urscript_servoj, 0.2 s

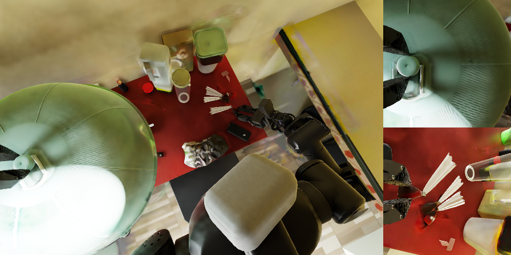R joints 33 -33 -17 -146 -23 58 23, 354 -246 72, 63 38 -68, 51 -86 0, 20. L joints -10 144 6 -91 52 25 -99, 354 420 547, 1 -3 -100, -95 -31 0, 37. Camera 207 68 958, 18 -8 -98, -40 -92 0
servoj([0.5707, -0.5710, -0.3023, -2.5459, -0.4061, 1.0055, 0.4005]) # right
rq_move(201) # right
servoj([-0.1746, 2.5175, 0.1089, -1.5859, 0.9101, 0.4370, -1.7194]) # left
rq_move(152) # left

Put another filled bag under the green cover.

servoj([0.5370, -0.5625, -0.2638, -2.5293, -0.4080, 1.0079, 0.3974]) # right
rq_move(255) # right
rq_move(255) # left
